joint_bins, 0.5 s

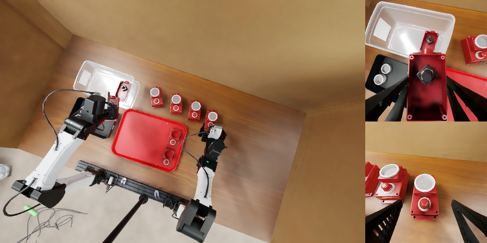R joints -7 105 50 22 -11 -9, 479 -265 87, 83 11 -54, 14 -99 1, 93. L joints -2 91 79 -51 -15 -16, 386 270 189, 44 23 -87, 31 -95 -9, 67. Camera 365 -132 944, 10 4 -99, 34 -94 0

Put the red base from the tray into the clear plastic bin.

128 136 125 140 128 127 255 152 160 163 129 136 164 69
